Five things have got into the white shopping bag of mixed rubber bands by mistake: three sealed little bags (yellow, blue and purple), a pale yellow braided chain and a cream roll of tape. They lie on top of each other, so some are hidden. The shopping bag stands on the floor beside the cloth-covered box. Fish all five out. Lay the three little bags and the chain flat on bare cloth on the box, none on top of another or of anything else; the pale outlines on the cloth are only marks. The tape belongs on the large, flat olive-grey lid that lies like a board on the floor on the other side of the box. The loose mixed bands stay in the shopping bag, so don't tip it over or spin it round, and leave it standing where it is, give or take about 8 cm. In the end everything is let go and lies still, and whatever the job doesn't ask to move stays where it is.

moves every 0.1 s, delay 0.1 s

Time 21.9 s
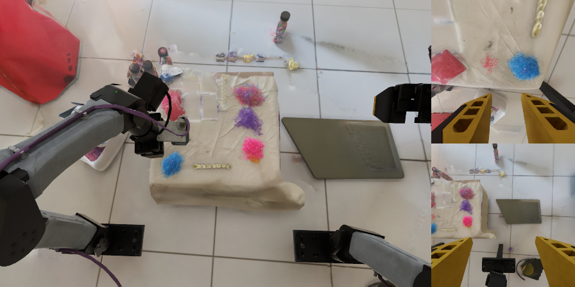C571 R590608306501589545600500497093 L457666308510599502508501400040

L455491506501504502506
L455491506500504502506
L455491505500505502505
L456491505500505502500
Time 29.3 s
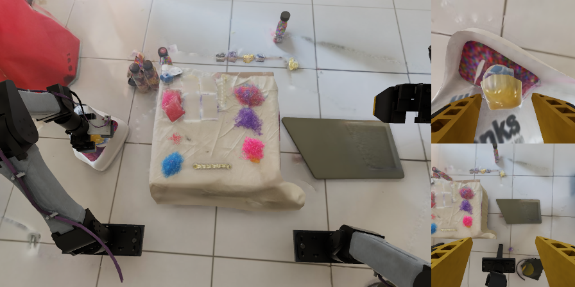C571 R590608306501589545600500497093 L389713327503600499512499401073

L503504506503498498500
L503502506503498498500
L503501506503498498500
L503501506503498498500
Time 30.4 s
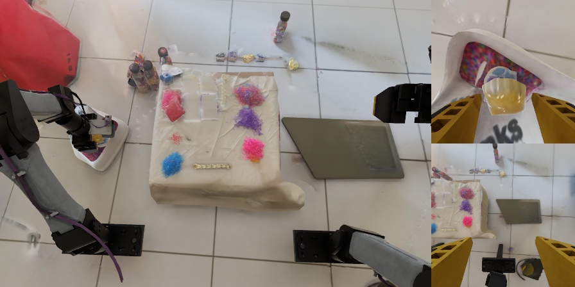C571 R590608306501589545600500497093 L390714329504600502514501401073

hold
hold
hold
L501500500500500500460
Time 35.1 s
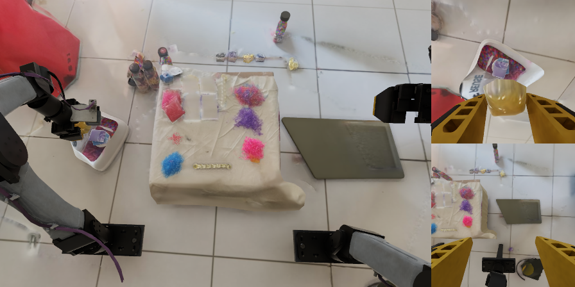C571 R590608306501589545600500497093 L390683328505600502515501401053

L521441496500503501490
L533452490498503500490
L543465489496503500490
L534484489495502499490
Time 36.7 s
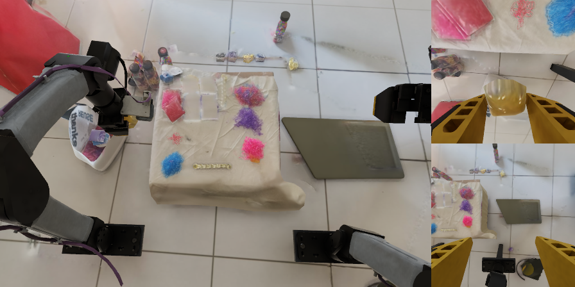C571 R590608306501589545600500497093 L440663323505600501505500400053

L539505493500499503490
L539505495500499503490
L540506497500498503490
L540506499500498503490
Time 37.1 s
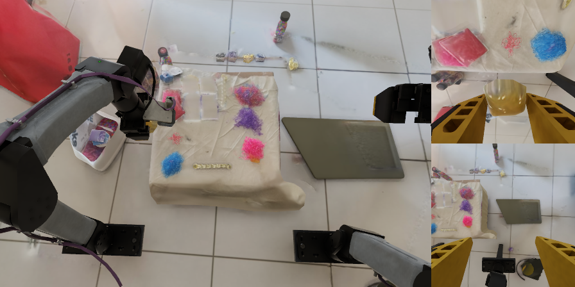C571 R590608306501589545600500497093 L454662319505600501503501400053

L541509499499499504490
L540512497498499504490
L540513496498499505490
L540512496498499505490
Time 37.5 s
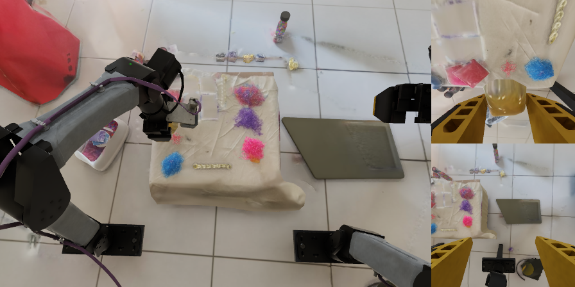C571 R590608306501589545600500497093 L468661318505600502501502400053

L540512497498499505490
L540512496498499505490
L539514496498499505490
L539516495499499505490
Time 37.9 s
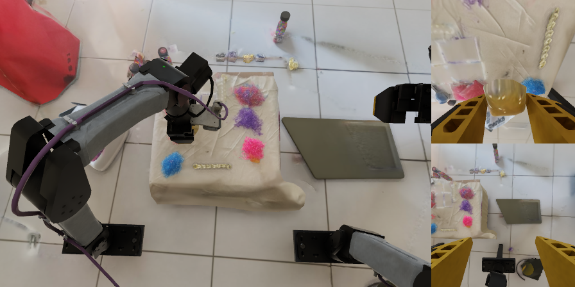C571 R590608306501589545600500497093 L483661316505600501500501400053

L539521495499499505490
L537525496499499505490
L524524498499499505490
L513530500499499505490
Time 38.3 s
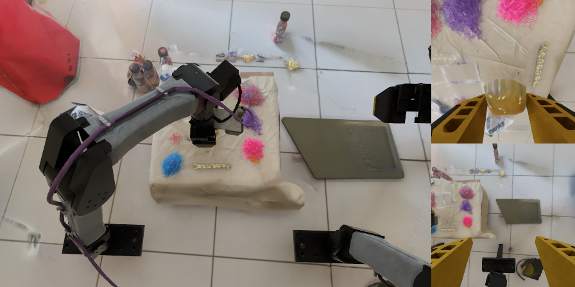C571 R590608306501589545600500497093 L496665314504600500499500400053

L505534502500499504490
L506537503500499504490
L506536503501500503490
L504537502501500504490
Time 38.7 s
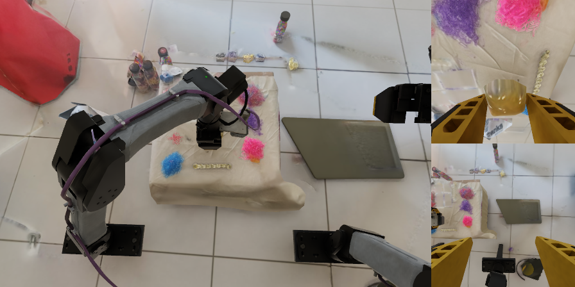C571 R590608306501589545600500497093 L497668314504600500501500400053

L502535501501501503490
L501534502501501503490
L501533501501501503490
L501531502500501504490
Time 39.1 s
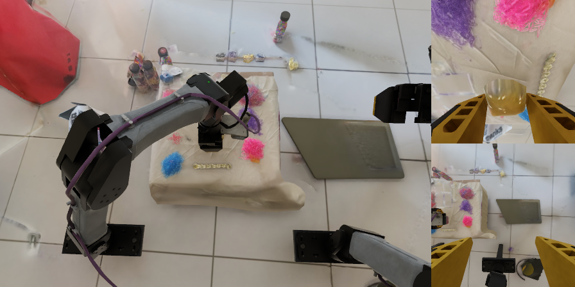C571 R590608306501589545600500497093 L498672314504600500501500400053

L501530502500501504490
L500531501500501504490
L500530502501501503490
L500528501501501503490
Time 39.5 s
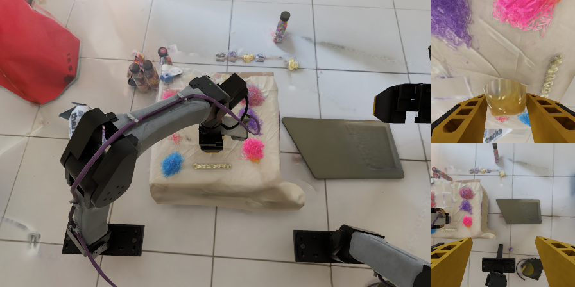C571 R590608306501589545600500497093 L498675314504600500501499400053

L499526500501501503490
L499524501501501504490
L499523500500501504490
L499522500500501504490
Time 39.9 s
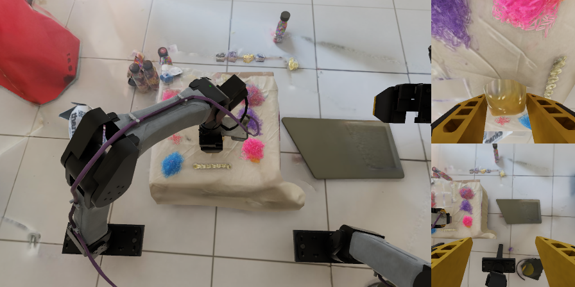C571 R590608306501589545600500497093 L498676314504600500501500400053

L499522500500501504490
L499522500501501504490
L499522500501501504490
L499522500500501504490
L499522500500501504490
L499522500500501504490
L499522500500501504490
L499522500500501504490
L499522500500501504490
L499518500500501503490
L500511499
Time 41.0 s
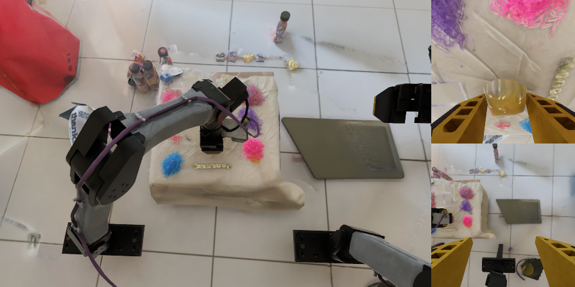C571 R590608306501589545600500497093 L498680314501600499501499400053

L500504500
hold
hold
hold
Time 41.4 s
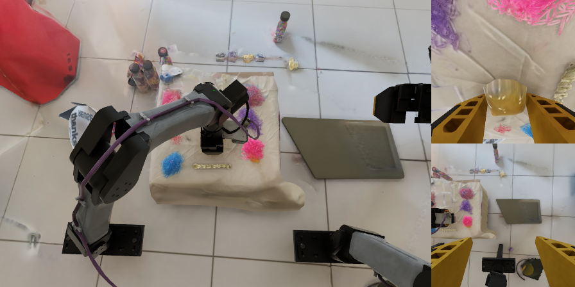C571 R590608306501589545600500497093 L498681314501600499500499400053

hold
hold
hold
L500500500500500500521
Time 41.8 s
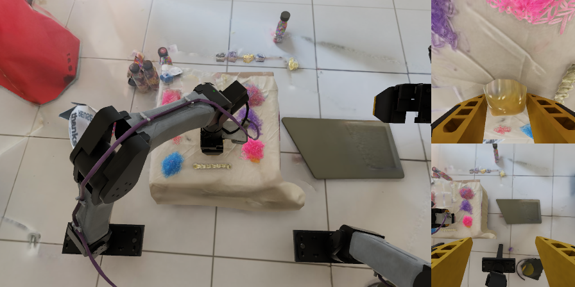C571 R590608306501589545600500497093 L498681314501600500500500400053

L500499500500500500521
L500499500500500500518
hold
hold
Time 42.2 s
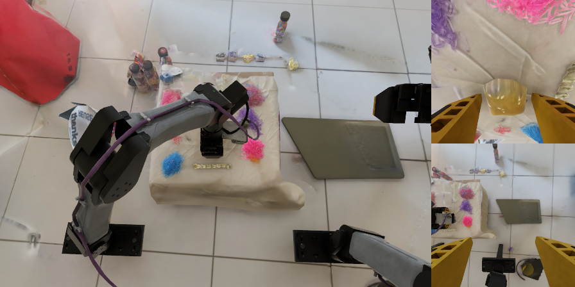C571 R590608306501589545600500497093 L498681314501600500500500400072

hold
L500488500
L500477500
L496459500
L492441502
L479443505
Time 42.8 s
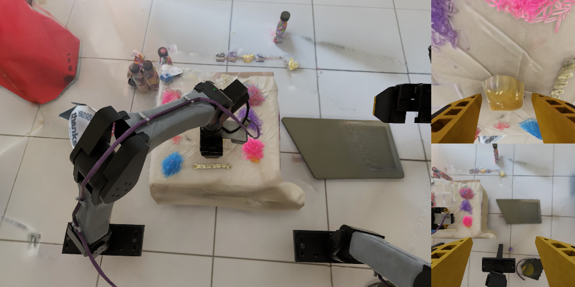C571 R590608306501589545600500497093 L497678314499600498500498400072

L465449506502501499500
L468463504
L460476504
L457485503
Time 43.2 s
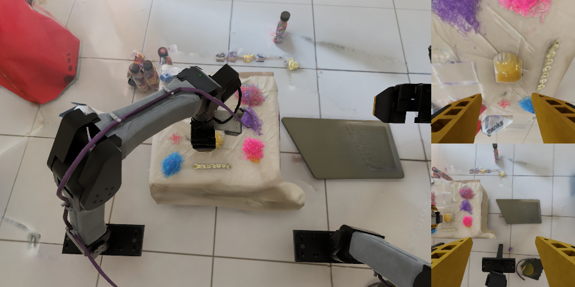C571 R590608306501589545600500497093 L490667316501600500501500400072

L452487503500503501500
L451484508502503499500
L454482510504504498494
L456483511505504498494
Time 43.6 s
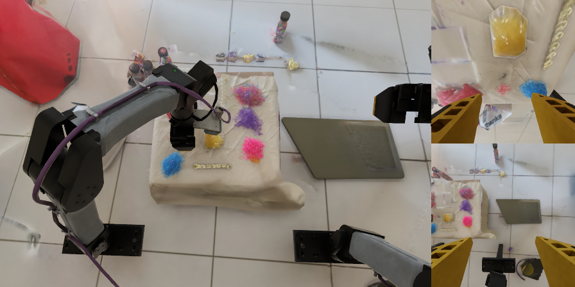C571 R590608306501589545600500497093 L475668316497600496502496400070

L457485512505505498495
L457486512505505498500
L456487512505505498500
L456486512506505499500
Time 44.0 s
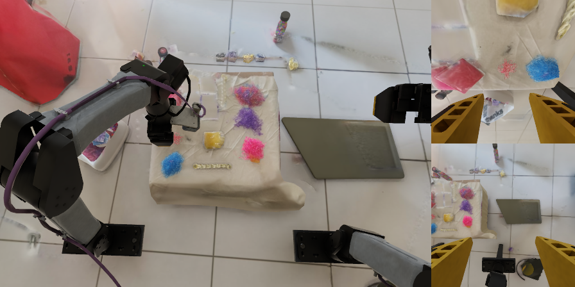C571 R590608306501589545600500497093 L459667319497600497502497400065

L456486512506505499500
L456486512506505499500
L456487511505505499494
L455488510505505499494
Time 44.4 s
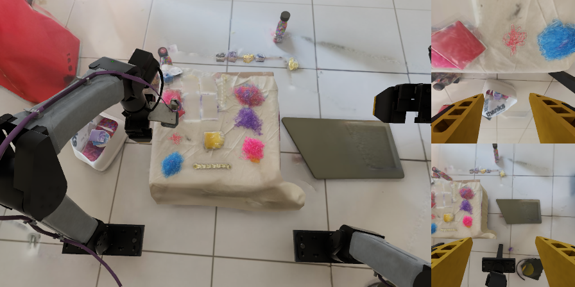C571 R590608306501589545600500497093 L446667322497600498502498400062

L455488510505506499495
L455488509505506500500
L456487510505506500500
L456487509505506500500
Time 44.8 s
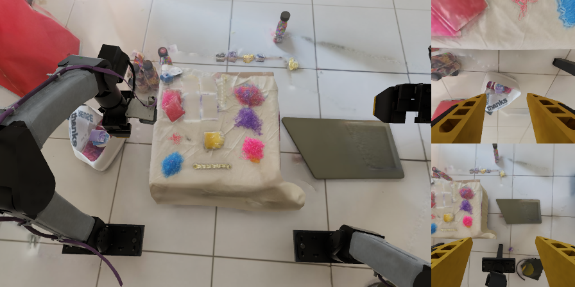C571 R590608306501589545600500497093 L432667324497600499501499400058

L455487509505506500500
L454487510505505501500
L454487511505506501495
L455487513505506501495
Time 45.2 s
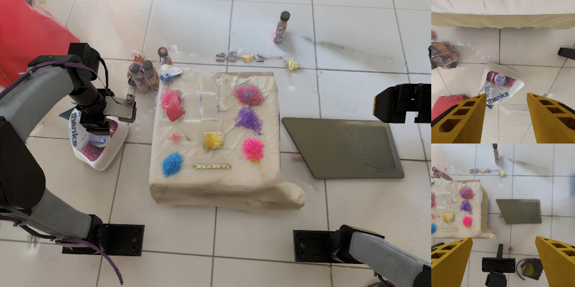C571 R590608306501589545600500497093 L418667325497600499500499400055

L454489515505506501495
L454493515505505501500
L455502513503505501500
L456508512503505501500
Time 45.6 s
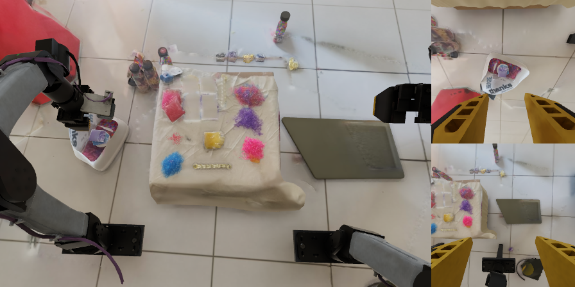C571 R590608306501589545600500497093 L404666328497600502500502400051

L460515513503505502500
L464519513504505502500
L475513513504505502500
L482515511504505501495
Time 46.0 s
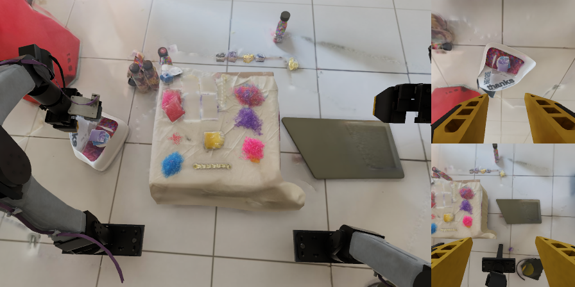C571 R590608306501589545600500497093 L394673330496600503498502400051

L487516508503504501495
L488519505502503501500
L489520502
L490517501
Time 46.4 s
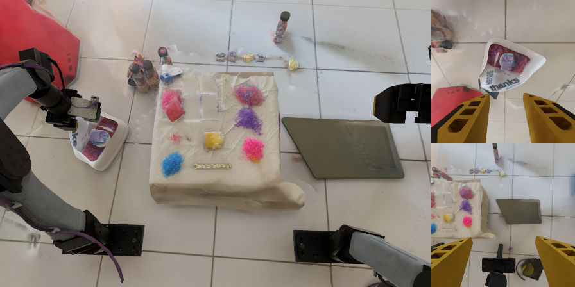C571 R590608306501589545600500497093 L392678331495600505495504400046

L492514501
L493511500
L494511500
L494511499
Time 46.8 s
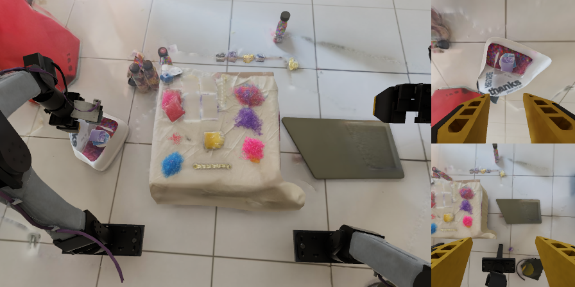C571 R590608306501589545600500497093 L391682332495600505495505400046

L494511499
L494510498
L494506498
L494504498
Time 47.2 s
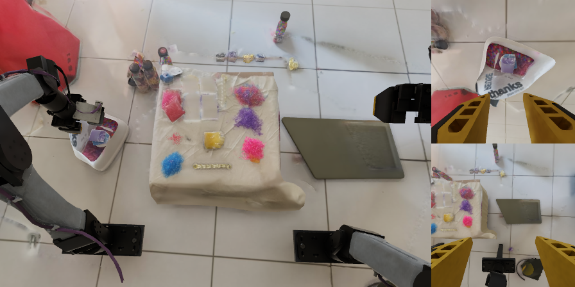C571 R590608306501589545600500497093 L391684332495600506495505400046

L494502498
L495502498
L495502497
L495502497
L495502497
L495502497
L495502497
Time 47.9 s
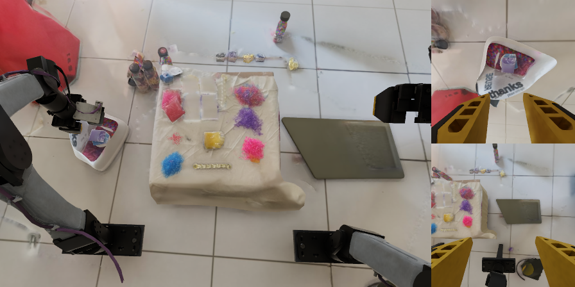C571 R590608306501589545600500497093 L391684332495600506495506400046

L496502497
L498502498
hold
hold
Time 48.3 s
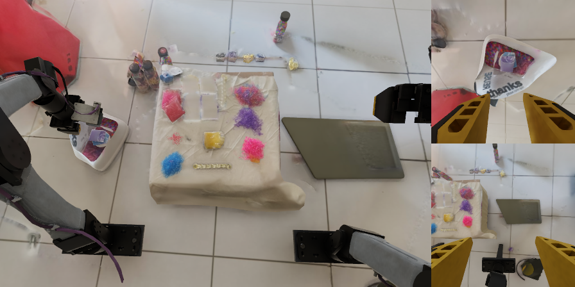C571 R590608306501589545600500497093 L390684332495600506494505400046

hold
L500511499499501499506
L499521499498502499506
L499531499497503498500
L498535499497503498500
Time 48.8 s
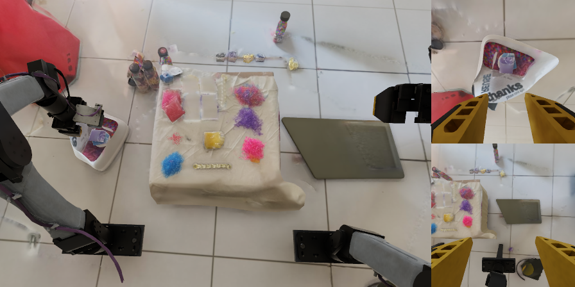C571 R590608306501589545600500497093 L390692331496600502492502400052

L497535502
L497534503
L498533504
L498531505
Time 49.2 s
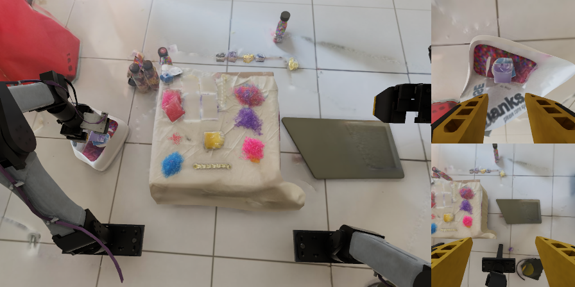C571 R590608306501589545600500497093 L389702330497600499491499400052

L498521506
L498518506502500500505
L498515506502500500505
L499516505
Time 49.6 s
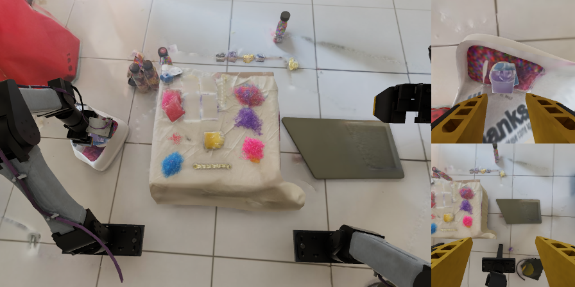C571 R590608306501589545600500497093 L389710330497600500491500400056

L499512505
L499508505502500500505
L499506506502500500505
L499507505
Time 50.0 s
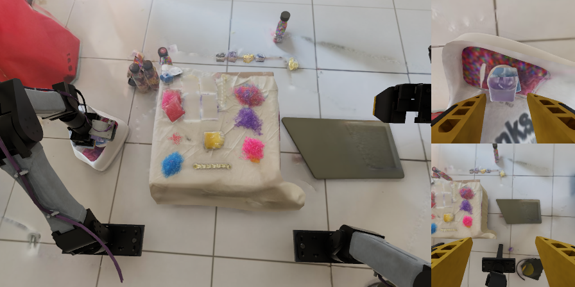C571 R590608306501589545600500497093 L389714330497600500491500400061

L500508503
L500507503
L499506504
L499505504
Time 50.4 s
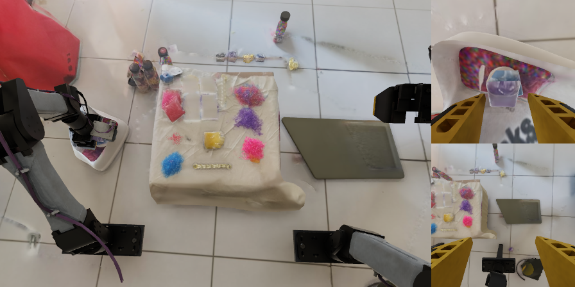C571 R590608306501589545600500497093 L389716330497600500491500400061

L500504504
L499501504
L499499505
L499499504
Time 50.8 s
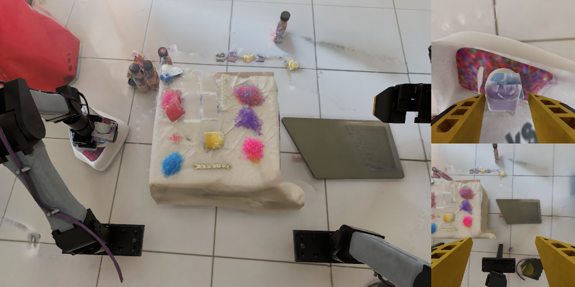C571 R590608306501589545600500498093 L389718330497600500491500400061

L499499504
L499499504
L500499504
L500499504
L500499504
L500499504
L500499504
L500498504
L499498504
L500498503
L500498502
L500499502
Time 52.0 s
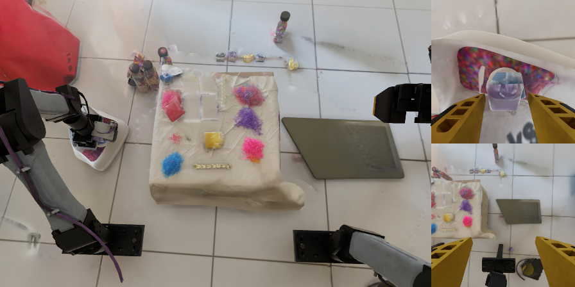C571 R590608306501589545600500497093 L389718331497600501491501400061

L500499502
L500499502
L500499502
L500499502
L500499502
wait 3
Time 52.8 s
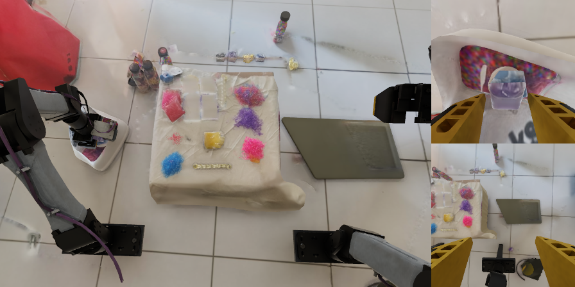C571 R590608306501589545600500497093 L389717332496600501491501400061

L501500499
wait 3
L501500498500500500460
L501500498500500500460
L501500498500500500460
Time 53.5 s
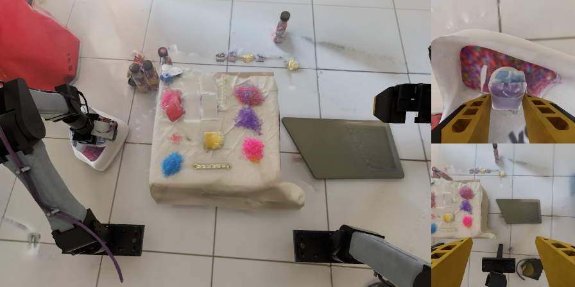C571 R590608306501589545600500498093 L389717332497600502491501400039

L501500498500500500461
L501500498500500500461
L501500498500500500461
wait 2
L501489499
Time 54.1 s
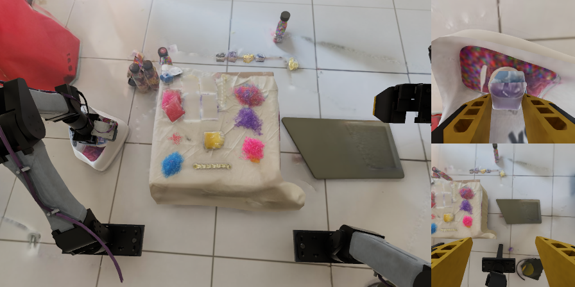C571 R590608306501589545600500498093 L389718331497600501491501400039

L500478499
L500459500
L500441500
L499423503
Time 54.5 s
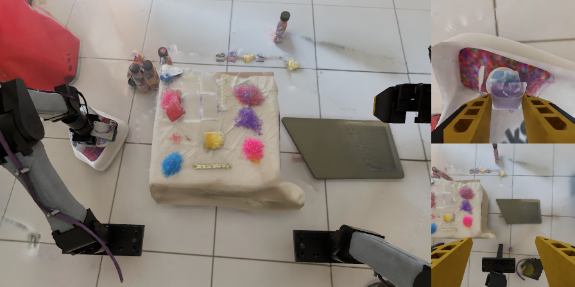C571 R590608306501589545600500498093 L389709331497600501491501400030

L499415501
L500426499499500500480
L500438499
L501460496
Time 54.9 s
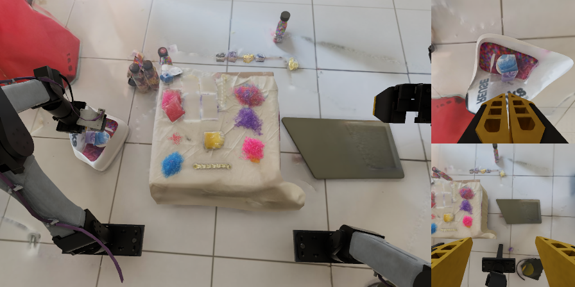C571 R590608306501589545600500498093 L389690332497600503491502400000

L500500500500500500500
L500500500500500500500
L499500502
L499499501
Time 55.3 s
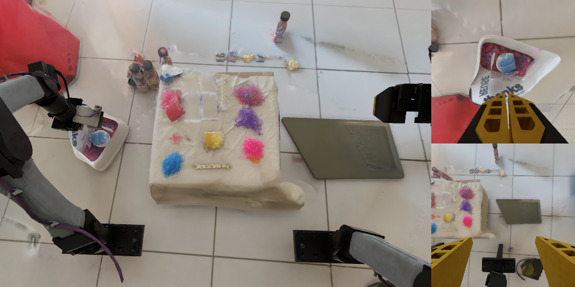C571 R590608306501589545600500498093 L389690331497600502491502400000

L499499501
L499499502
L499499501
L499499501
L500499501
L499499502
L500511501500494497540
L501523501499488493540
L502536501498482491539
L502543503499479489516
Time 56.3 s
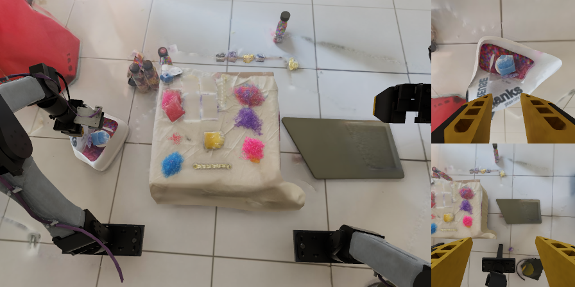C571 R590608306501589545600500498093 L389696330502600499498499400046

L501541508501483493508
L500537512503489497500
L499524514504493500500
L498521514505496501500
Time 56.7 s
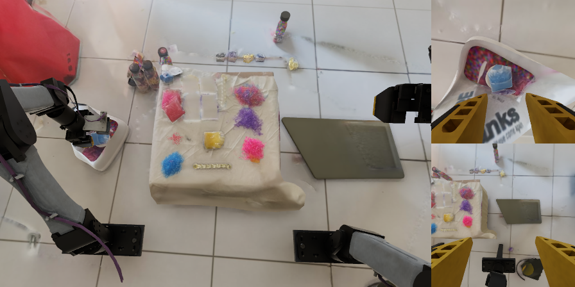C571 R590608306501589545600500498093 L390709328509600496510495401054

L498519513504497501500
L499521510503498500500
L500517507
L500513508503498501509
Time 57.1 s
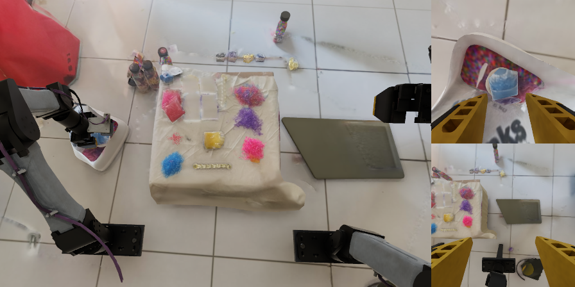C571 R590608306501589545600500498093 L390715329509600497511497401054

L499509509503498501509
L499510508502498501505
L501512505
L501513504
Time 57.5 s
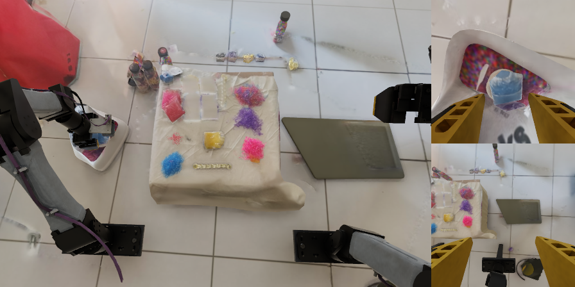C571 R590608306501589545600500498093 L390718330508600499511498401063

L500511506
L499508507
L499506508
L499504508
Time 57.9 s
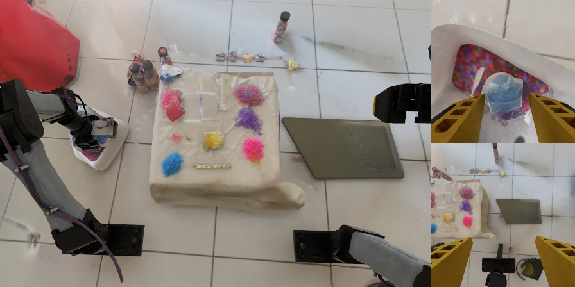C571 R590608306501589545600500498093 L390720329509600499511498401063

L499503508
L499502508
L499502507
L499502508
L499502507
L500502507
L500502507
L500502507
L499502507
L499502507
L499501506
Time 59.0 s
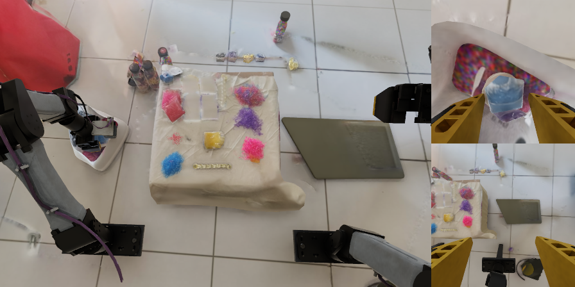C571 R590608306501589545600500498093 L390721330508600499512498401063

L499501506
L499501506
L499501506
L499501506
L499501506
L499501505
L499501504
L499501504
L499500503
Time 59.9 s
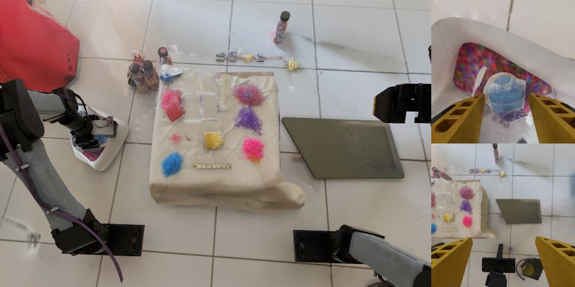C571 R590608306501589545600500498093 L389721331508600500513499401063

L499500502
hold
hold
hold
L500500500500500500460
